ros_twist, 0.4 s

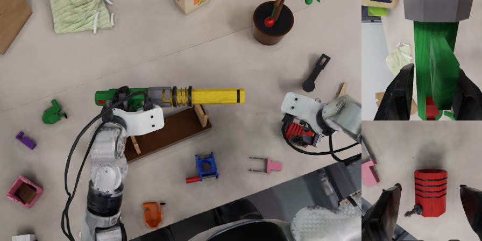R 215 -271 59, 18 20 -96, 70 -71 -1, 61. L 384 74 141, 70 -33 -63, -63 13 -77, 30. Camera 66 65 940, 28 -10 -96, -33 -94 0

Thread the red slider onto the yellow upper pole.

right_twist: {linear: {x: 0.000, y: -0.001, z: -0.001}, angular: {x: 0.00, y: 0.00, z: 0.00}}
right_gripper: {position: 0.061}
left_twist: {linear: {x: 0.002, y: 0.002, z: 0.001}, angular: {x: 0.00, y: 0.00, z: 0.00}}
left_gripper: {position: 0.000}
